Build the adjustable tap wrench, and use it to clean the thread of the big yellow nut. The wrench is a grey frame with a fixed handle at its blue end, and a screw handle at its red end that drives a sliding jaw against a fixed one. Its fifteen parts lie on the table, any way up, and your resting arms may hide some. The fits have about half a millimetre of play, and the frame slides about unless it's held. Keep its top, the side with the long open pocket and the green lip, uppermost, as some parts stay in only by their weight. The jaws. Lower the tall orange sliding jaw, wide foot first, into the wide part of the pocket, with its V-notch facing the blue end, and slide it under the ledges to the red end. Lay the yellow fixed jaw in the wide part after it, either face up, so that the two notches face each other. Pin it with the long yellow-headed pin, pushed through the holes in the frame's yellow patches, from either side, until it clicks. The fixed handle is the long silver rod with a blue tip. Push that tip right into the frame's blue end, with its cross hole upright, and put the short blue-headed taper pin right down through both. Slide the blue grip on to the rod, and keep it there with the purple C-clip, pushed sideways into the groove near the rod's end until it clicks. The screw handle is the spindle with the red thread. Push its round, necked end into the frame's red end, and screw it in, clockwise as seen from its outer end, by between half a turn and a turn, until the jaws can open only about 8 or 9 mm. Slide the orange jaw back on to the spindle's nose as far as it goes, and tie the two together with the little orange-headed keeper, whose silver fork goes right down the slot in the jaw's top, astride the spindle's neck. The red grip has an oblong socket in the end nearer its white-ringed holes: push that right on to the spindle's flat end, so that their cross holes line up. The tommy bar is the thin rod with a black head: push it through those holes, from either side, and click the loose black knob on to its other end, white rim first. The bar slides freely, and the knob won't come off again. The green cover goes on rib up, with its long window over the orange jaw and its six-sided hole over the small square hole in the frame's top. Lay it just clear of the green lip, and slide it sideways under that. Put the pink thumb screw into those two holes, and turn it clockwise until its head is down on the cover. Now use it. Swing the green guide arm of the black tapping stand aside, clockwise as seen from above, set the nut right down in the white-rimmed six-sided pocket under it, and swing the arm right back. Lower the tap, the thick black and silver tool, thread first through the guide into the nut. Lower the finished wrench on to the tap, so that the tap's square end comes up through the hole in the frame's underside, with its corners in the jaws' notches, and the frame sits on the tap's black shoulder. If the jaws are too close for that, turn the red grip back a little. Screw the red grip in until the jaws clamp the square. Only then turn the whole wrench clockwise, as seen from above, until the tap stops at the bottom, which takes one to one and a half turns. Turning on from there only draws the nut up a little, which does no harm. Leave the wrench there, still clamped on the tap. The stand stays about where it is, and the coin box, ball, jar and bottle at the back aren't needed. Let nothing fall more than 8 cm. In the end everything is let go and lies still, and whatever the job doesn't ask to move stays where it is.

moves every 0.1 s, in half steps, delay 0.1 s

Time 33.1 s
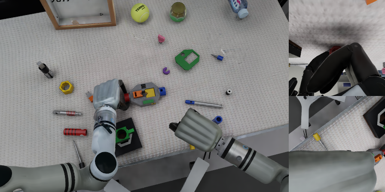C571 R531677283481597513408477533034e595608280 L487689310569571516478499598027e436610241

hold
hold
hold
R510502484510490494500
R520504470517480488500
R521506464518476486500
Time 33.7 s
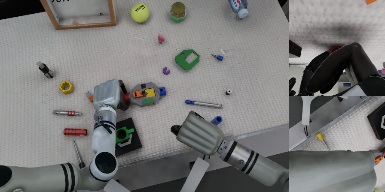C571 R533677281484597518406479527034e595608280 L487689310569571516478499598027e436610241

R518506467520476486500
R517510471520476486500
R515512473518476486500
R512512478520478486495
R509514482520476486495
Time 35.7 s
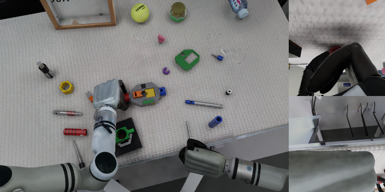C571 R539691272494589544401500487013e594614277 L487689310569571516478499598027e436610241

R500466502
R500454502
R498470501
R498488501
hold
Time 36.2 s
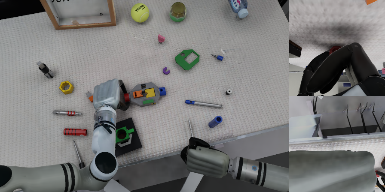C571 R539684272494590544401500487013e594610279 L487689310569571516478499598027e436610241

hold
hold
hold
hold
hold
hold
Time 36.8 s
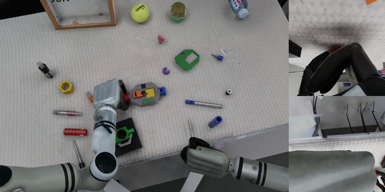C571 R539684272494590544401500486013e592609280 L487689310569571516478499598027e436610241

hold
R471502507504498491492
R445504513509494480492
R432506516507494481492
R432508518505494487492
R447506514504496491492
R455508514502496490492
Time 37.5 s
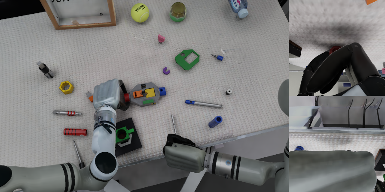C571 R525685276504587550402514483013e582605284 L487689310569571516478499598027e436610241

R461512517502496490492
R465510518504498493492
R471510516503498495492
R484506508
R489506510501500496492
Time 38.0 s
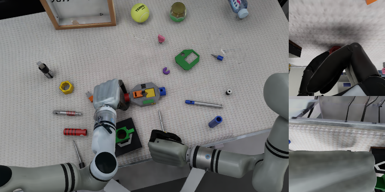C571 R517687280508585552404521481013e574602285 L487689310569571516478499598027e436610241

R491510510501500494492
R491508512
R491508510501498496492
R491508510
R493508513503498497492
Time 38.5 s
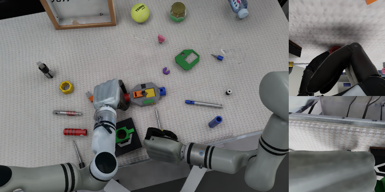C571 R514689282510584553405524480013e571601285 L487689310569571516478499598027e436610241

R495506513
R497504505
hold
hold
hold
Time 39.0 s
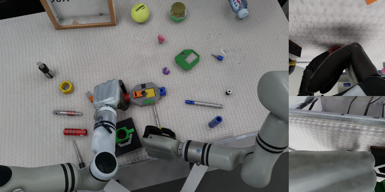C571 R513690284511583554405525480013e570600286 L487689310569571516478499598027e436610241

R499502506499502498492
R498500508
R497498512
R497500514
R496500516
R496498516
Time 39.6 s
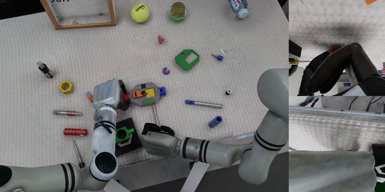C571 R513690286512584553406526480013e569599286 L487689310569571516478499598027e436610241

R498498510
R500496510
R500496510
R500496510
R500498510
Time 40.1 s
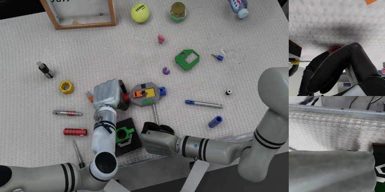C571 R513690287512584553406526480013e569598286 L487689310569571516478499598027e436610241

R499498504
hold
hold
R498500510
R495500519
R496500524
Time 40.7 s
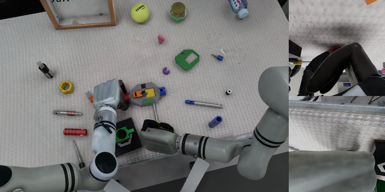C571 R512690289512584553405526480013e569597286 L487689310569571516478499598028e436610241

R494500523
R494500523
R494500523
R494500523
R494500523
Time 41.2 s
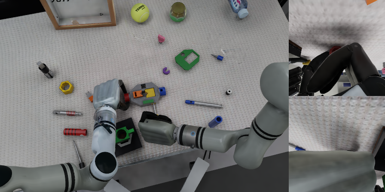C571 R511690295512584553405526481013e569595287 L487689310569571516478499598028e436610241

R494500523
R496500526
R496500526 L504500499
R497500520
R498500518
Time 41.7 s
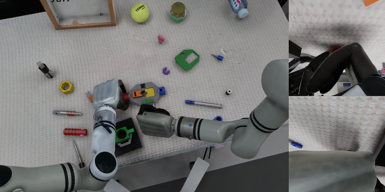C571 R510690300512584553406526480013e569593288 L486689310568571516478499598028e436610241

R497500520 L504500499
R499500522 L507500498
R500500527 L509500496
R502500525 L511500497
R504500524 L514500495
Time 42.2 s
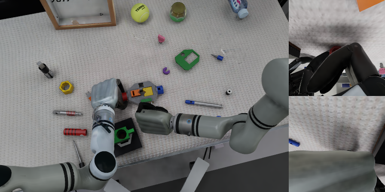C571 R508690302511584553406525479013e569592288 L485689311568572517477499597028e436610241

R505500514 L512500495
R502500509 L509500496
R502500507 L509500498
R502500507 L509500498
R502500507 L509500498
R503500505 L509500498
R503500505 L509500498
L507500498
L507500498
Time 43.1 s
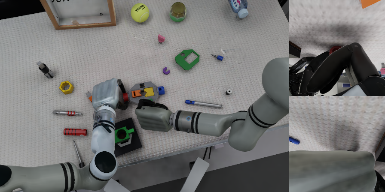C571 R509690304512584553406526480013e569592288 L486689310568571516478499597028e436610241

L507500498
L505500497
L504500499
L504500499
L504500499
L504500499
L504500499
L504500499
L504500499
L504500499
L504500499
R500500500500500500514 L504500499
R500500500500500500508 L504500499
R499498498500500500516
R499498496500500500514
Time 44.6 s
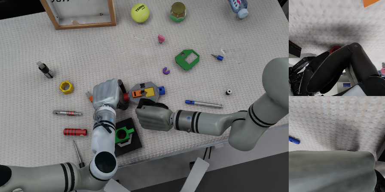C571 R509690305512583554406526480015e569591288 L486689310569571516478499598028e436610241

R494474476498498500508
R489452460
R488452466491510510500
R496462476486522517500
R504466483483526520500
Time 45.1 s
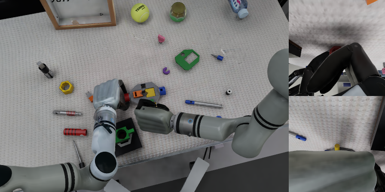C571 R509681301512585551404523485021e569587289 L487689310569571516478500598028e436610241

R508470483483528520500
R515472487483528520500
R518474486483526520500
R523476491483528520500
R525478490483528520500
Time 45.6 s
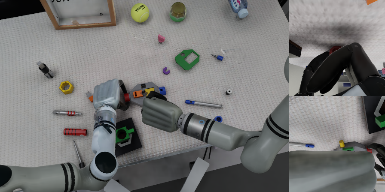C571 R513674300508593536401505509021e578590289 L487689310569571516478500598028e436610241

R529480493483528520500
R531480493482526522500
R532482494482526522500
R534484494483526520500
R536486494483528520500
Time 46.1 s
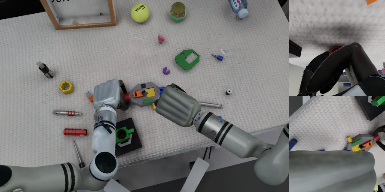C571 R523670300498598521407491535022e589594288 L487689310569571516478500598028e436610241

R538486497485528521500
R540490497484526523500
R540490497484526523500
R542494498483528520500
R539496499483528520500
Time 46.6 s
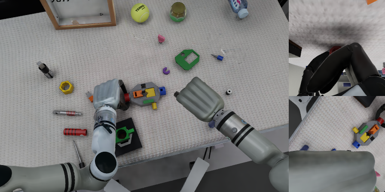C571 R535668301485598509422482560022e600598283 L487689310569571516478500598028e436610241

R541496502485528521500
R541498502485526521500
R539500501485526521500
R537502501485528521500
R535506500485528521500
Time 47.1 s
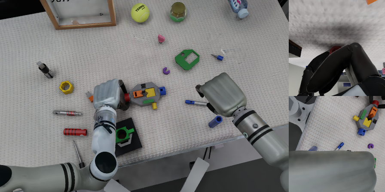C571 R548669303469595501444481581022e611599278 L487689310569571516478500598028e436610241

R534508502485528521500
R532510504485528521500
R530514503485526521500
R526518502485526521500
R524518504485528521500
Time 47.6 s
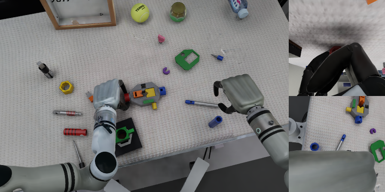C571 R558672304452588499471485595022e618601272 L487689310569571516478500598028e436610241

R516520502485528521500
R513522499485526521500
R501514496490514514500
R497512497491512512500
R492516498490516516500
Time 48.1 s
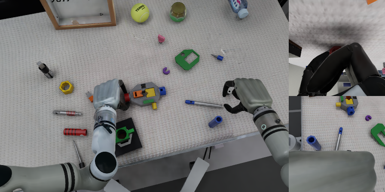C571 R564677305440580501494494600022e621603268 L487689310569571516478500598028e436610241

R496518499490516514500
R490514498491512512500
R488510497493510511500
R488510497493510511500
R488512497493512511500
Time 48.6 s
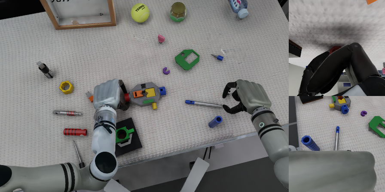C571 R564681306433574504508501600022e621606266 L487689310569571516478500598028e436610241

R488510497493510511500
R488504497496504507500
R490500498
R488498497
R486496497
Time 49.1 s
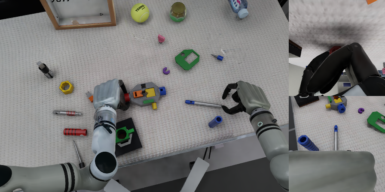C571 R565684306431572506514505599022e621607265 L487689310569571516478500598028e436610241

R486496497
R486496499
R490496500
R492498498
R496498499
hold
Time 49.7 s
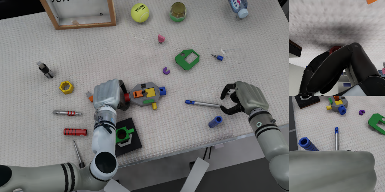C571 R563683305430571505513505599022e620608265 L487689310569571516478500598028e436610241

hold
hold
R494514501
R488528499498500501500
R486532497
R490528498
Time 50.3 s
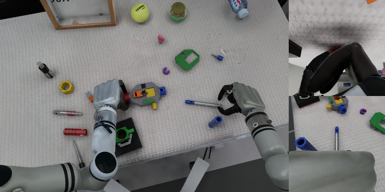C571 R562686305429571505513506599022e619610265 L487689310569571516478500598028e436610241

R490526500
R488526499
R492518500498500500487
R494510499498500500487
R498504500500500500483
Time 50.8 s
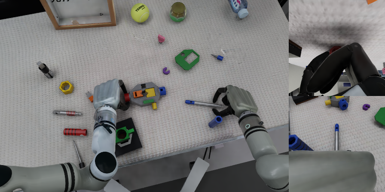C571 R559692305429571504513507599018e616613264 L487689310569571516478500598028e436610241

R500502498500500500488
R502502500500500500494
R502502500500500500494
R502502500500500500494
R502492500
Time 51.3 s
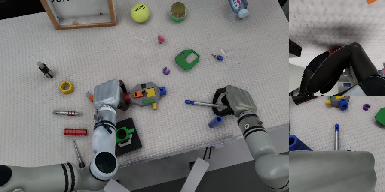C571 R559692305429570504513507599011e616613265 L487689310569571516478500598028e436610241

R502480500
R502464500
R501454502
R501472502
R501492502
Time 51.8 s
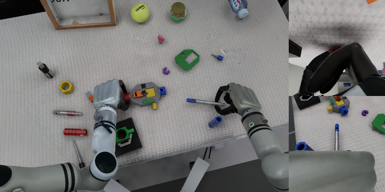C571 R559685305429570504513507599011e618610266 L487689310569571516478500598028e436610241

hold
hold
R489484518498488500494
R481470535496476499494
R468478554498474501494
R461498556496476501494
